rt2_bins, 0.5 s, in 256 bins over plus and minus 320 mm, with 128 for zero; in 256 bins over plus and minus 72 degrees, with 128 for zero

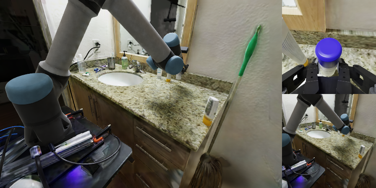R 753 -162 105, 70 6 -71, 9 -100 1, 33. Camera -20 -508 328, 66 60 -45, 68 -73 2

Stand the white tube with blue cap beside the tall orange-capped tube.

0 143 130 109 128 128 128 255
